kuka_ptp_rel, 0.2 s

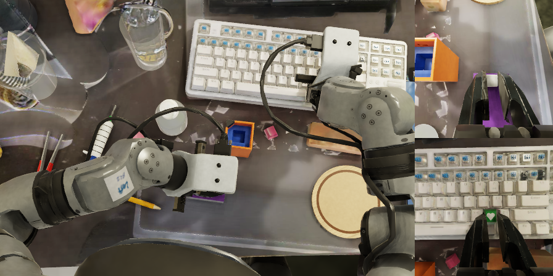R joints -51 -28 16 22 78 66 -46, 372 -144 46, 48 1 -88, 1 -100 -1, 13. L joints -37 45 -50 -32 -17 54 -36, 190 -10 42, 3 -65 -76, -100 -2 -2, 14. Camera 100 0 729, 23 3 -97, 14 -99 0

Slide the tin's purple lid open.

R: PTP_REL {A1 0.00, A2 -0.06, A3 0.07, A4 0.02, A5 -0.09, A6 0.02, A7 0.06}
R: GRIP(0.0)
L: PTP_REL {A1 0.38, A2 0.28, A3 0.09, A4 -0.01, A5 0.10, A6 0.09, A7 0.26}
L: GRIP(0.0)
